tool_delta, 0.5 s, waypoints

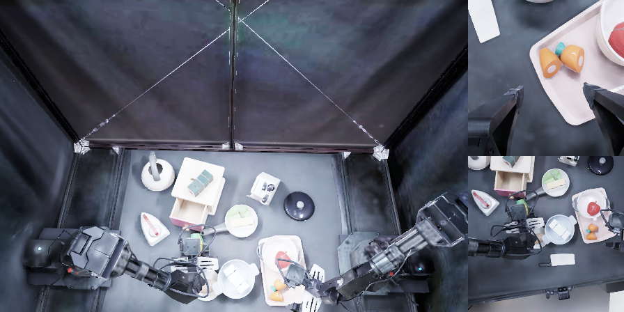R 199 1163 106, -49 87 2, 38 20 90, 67. L -104 1217 268, 2 62 78, -100 6 -3, 38. Camera 1242, 2 89 45, 100 -2 0

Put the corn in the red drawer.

R500500500500500500500 L393532434510557521462
